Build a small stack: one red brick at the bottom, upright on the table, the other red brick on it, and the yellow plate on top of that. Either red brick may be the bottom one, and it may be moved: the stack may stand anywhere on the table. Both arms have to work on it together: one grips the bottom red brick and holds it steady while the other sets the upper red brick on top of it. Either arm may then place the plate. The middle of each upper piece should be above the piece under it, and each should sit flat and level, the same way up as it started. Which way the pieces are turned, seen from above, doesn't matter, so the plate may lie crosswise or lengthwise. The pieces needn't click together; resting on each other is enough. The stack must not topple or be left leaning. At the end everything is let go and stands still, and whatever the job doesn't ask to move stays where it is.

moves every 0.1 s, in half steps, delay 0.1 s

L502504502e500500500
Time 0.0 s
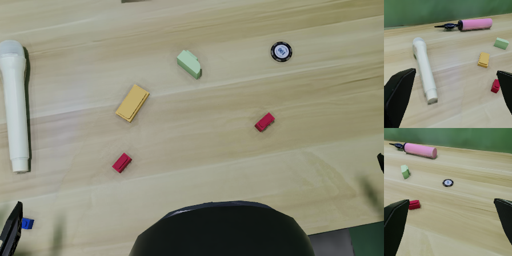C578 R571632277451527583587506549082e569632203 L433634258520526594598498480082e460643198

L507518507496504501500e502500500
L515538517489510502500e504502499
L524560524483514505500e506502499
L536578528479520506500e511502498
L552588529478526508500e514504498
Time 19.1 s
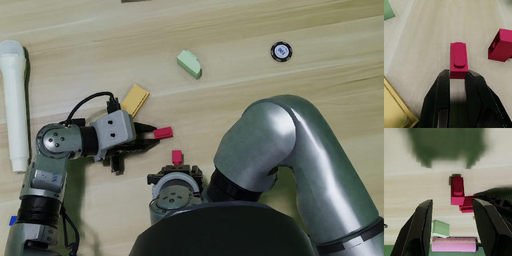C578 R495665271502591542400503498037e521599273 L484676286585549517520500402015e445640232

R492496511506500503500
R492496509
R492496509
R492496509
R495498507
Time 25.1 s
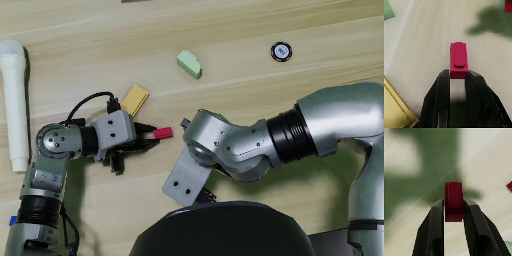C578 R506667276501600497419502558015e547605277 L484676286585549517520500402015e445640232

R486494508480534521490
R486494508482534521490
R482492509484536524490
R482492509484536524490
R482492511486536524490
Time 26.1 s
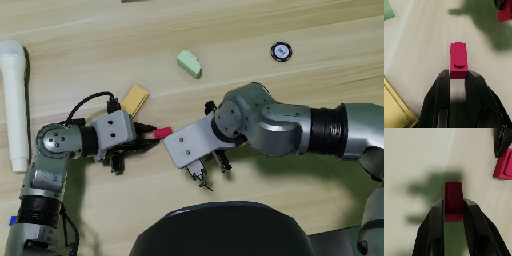C578 R503668277464591480459504591015e559616271 L484676286585549517520500402015e445640232

R479486517497536530490
R482486513497536530490
R483488513497536530490
R482486513499534530490
R482486513501534529490
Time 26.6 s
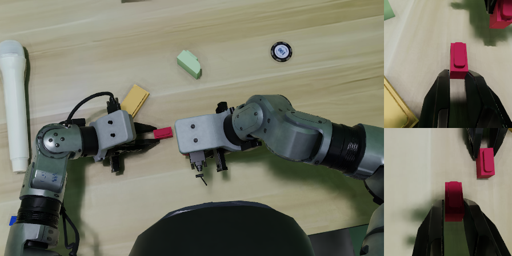C578 R500669279443582489485503599015e564624265 L484676286585549517520500402015e445640232

R482484513503534531490
R480484513503534531490
R480484513505532531490
R478482512507532532490
R480482513509532532490
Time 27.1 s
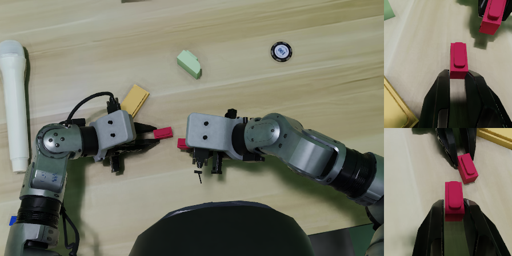C578 R498669281428569507512503599015e568631255 L484676286585549517520500402015e445640232

R480482511509534532490
R482482511511534530490
R483482513513534529490
R483482513516532527490
R486482510513520520490
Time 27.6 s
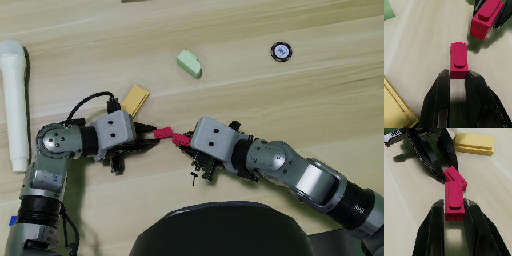C578 R495669283421554530538503593015e568638244 L484676286585549517520500402015e445640232

R491486505508508512490
R496490501503502505490
R494494497
R495494495
R495494493
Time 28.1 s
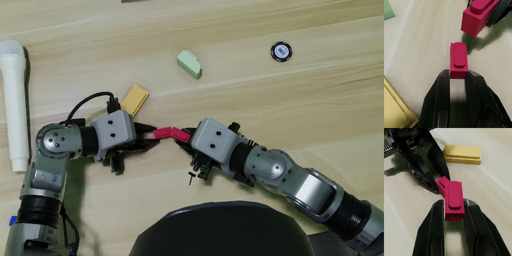C578 R494667284421548538544502590015e567639240 L484676286585549517520500402015e445640232

R495494495
R496494497
R498498498
hold
hold
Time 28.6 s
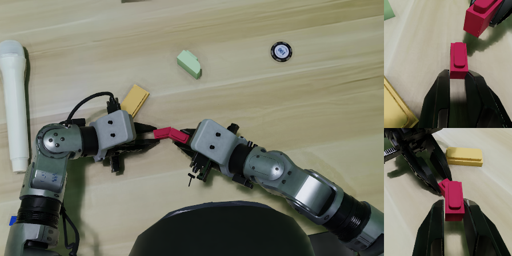C578 R494667284420547538544502590015e567640240 L484676286585549517520500402015e445640232

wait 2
R485500506
R474500510
R471506513
R478508508
R484512509
R486512508
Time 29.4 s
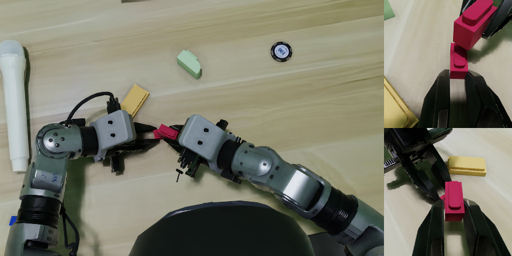C578 R489667286420546538544502590015e563641242 L484676286585549517520500402015e445640232

R486512508
R488508508
R491510505
R495514503
R497512504
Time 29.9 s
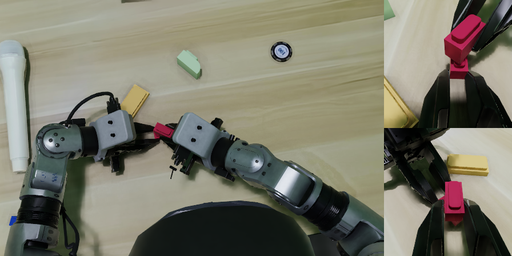C578 R487669287420547538544502590015e561641244 L484676286585549517520500402015e445640232

R498508502
R498504500
hold
R498504498
hold
hold
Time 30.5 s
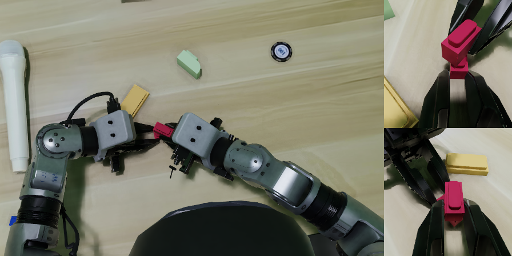C578 R487670287420547538544502590015e561641244 L484676286585549517520500402015e445640232

hold
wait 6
R500502500500500498516
R500502500500500498516
R500500500500500500514
R497490504
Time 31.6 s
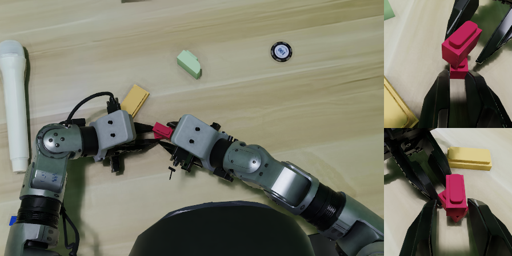C578 R487671287421549537544502590028e561641244 L484676286585549517520500402015e445640232

R497490504
R499494504
R500496502
hold
hold
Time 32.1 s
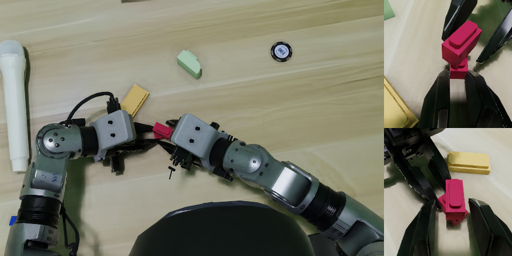C578 R487670287420547538544501590030e561641244 L484676286585549517520500402015e445640232

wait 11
L499500504500500500516
L499500504500500500516
L501498504500500500513
L501496508
L501498506
L501496506
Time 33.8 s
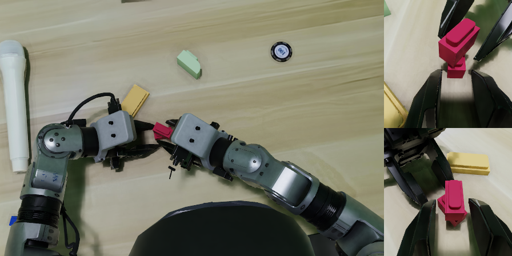C578 R487670287420547538544501590030e561641244 L485676286586549516519498402029e445640233

L499498506
R509494497 L489492504
R515486493 L480486501
R518480489 L470480499
R520480489 L466476496
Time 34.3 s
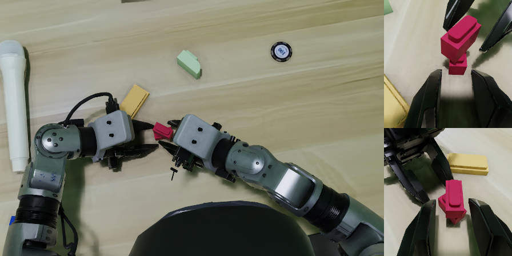C578 R488669286420547538544501590030e562641243 L483676286585551516520498402029e445640232

R520480489 L470472497
R520478489 L474468500507500495500
R517482493 L481466505509500493500
R520492491 L486460508509498495500
R524502488 L490454510509498497500e476478496
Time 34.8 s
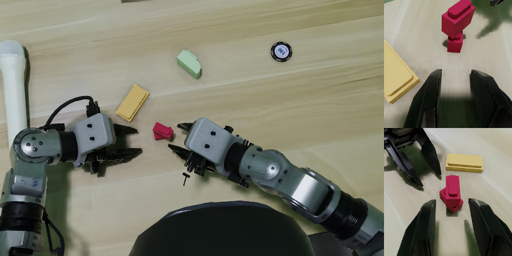C578 R493665284420547538544501590030e566640241 L476675284584552517522496403029e442637230

R529506487 L490450512506496499500e475474494
R529502487 L494452511506496499500
R528502489 L500452510507494497500
R524502490 L496454510507494497500
R513498496 L497460520506482503500
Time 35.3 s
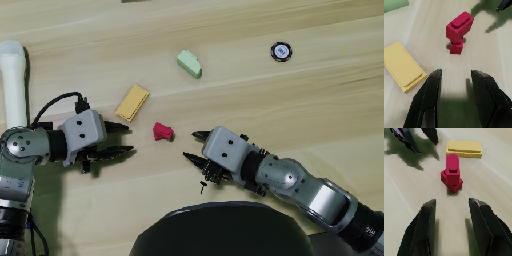C578 R499666281420547538544503590030e571638236 L473669284581555520526496404029e437633228

R506498499 L497466530505472509500
L498474534502464514500
L500478535500462514500
L500480524501474508500
L500484522501478506500
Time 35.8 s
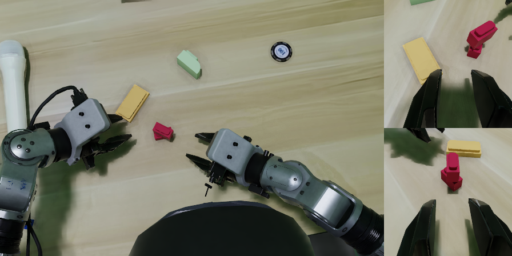C578 R500666280420546538544502590030e572637235 L472667288569563535547497412029e436631226

L500486524501476506500
L502486525501476506500
L504484523499478506500
L504484523499480506500
L504486523499480504500
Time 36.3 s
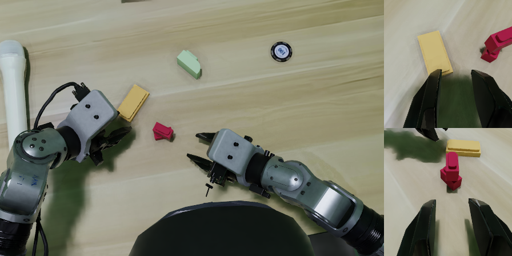C578 R500666280420546538544502590030e572637235 L471667292557570543563497422029e436632227

L505490517500484502500
L507490517500486502500
L507488517502486502500
L507488517500486502500
L507490515500486502500
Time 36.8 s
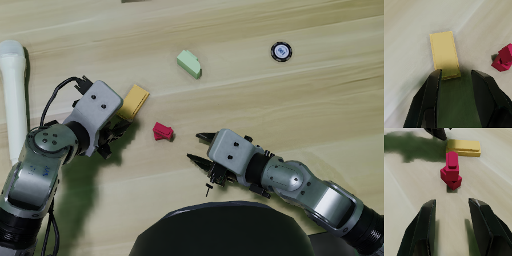C578 R500666280420546538544502590030e572637235 L470668294547574547572498431029e438634230

L505488517500486502500
L507488517500486502500
L505488519500486502500
L505488519500484502500
L503488519500484502500
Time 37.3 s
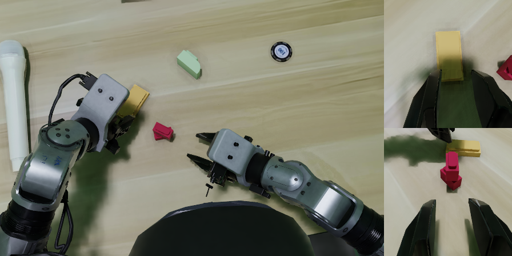C578 R500666280420546538544502590030e572637235 L471669296537579548581498441029e442636235

L505488519502486500500
L503486517504492499500
L504484515507496497500
L504482515507500497500
L506480515507500497500
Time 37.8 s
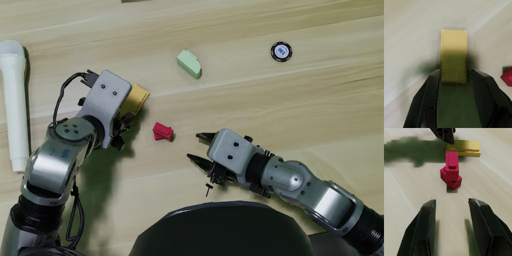C578 R500666280420546538544502590030e572637235 L470670297532582548585498448029e445638237

L506482513507502497500
L506484511507502497500
L507486509507502497500
L505488509505500497500
L503492505
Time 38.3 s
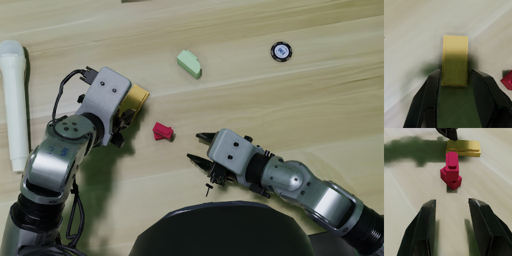C578 R500666280420546538544502590030e572637235 L471669298532580550585499448029e445638238

L504496503
hold
hold
hold
hold
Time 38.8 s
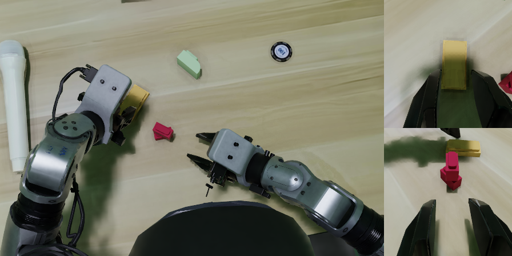C578 R500666280420546538544502590030e572637235 L471668299533580551585499448029e445638238

L500502498500500500528
L500500500500500500528
L500500500500500500516
hold
hold
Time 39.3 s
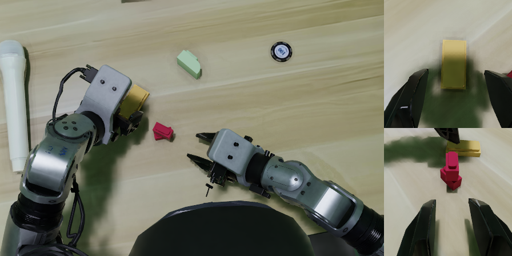C578 R500666280420546538544502590030e572637235 L471668298533580551585499448056e445638238

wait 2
L502508502
L501514504
L503518507
L503518505500502502500
L503518507
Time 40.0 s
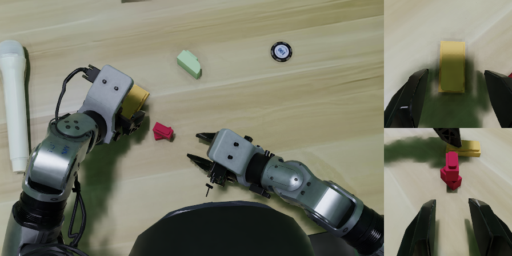C578 R500666280420546538544502590030e572637235 L472669299534579550585497447056e446638238

L499516506
L499514506
L499512506
L499512506
L499512506
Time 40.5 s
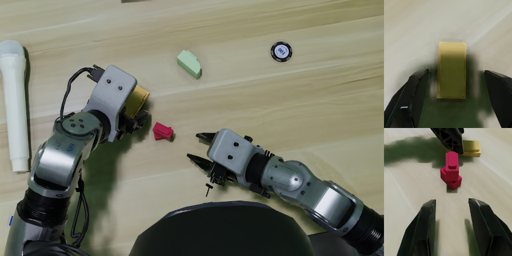C578 R500666280420546538544502590030e572637235 L473672300534579550585497447056e446639238

L499512506
L499512506e494496501
L499512506e494494501
L501512504
L506510503500504500500
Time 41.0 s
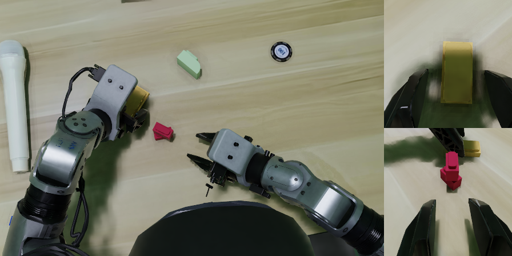C578 R500666280420546538544502590030e572637235 L472674301532580551585499448056e446638238

L503510505
L503508505
L500506502
hold
hold
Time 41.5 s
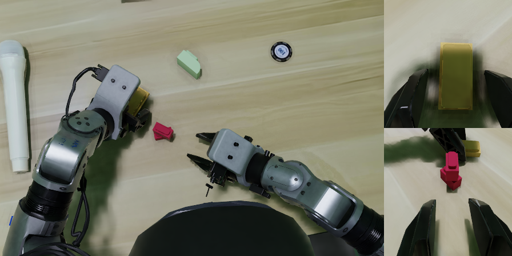C578 R500666280420546538544502590030e572637235 L473676302533580550584498447056e446638239

hold
hold
hold
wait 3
L498500502500500500460
L498500500500500500460
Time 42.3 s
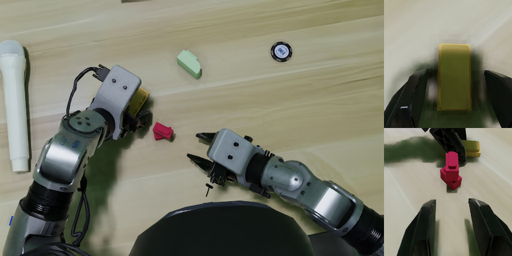C578 R500666280420546538544502590030e572637235 L474676302534580550584498446050e446638239

L498500500500498500460
L500498500502500500470
L500498500502500500470
L500498500500500500470
L500488502
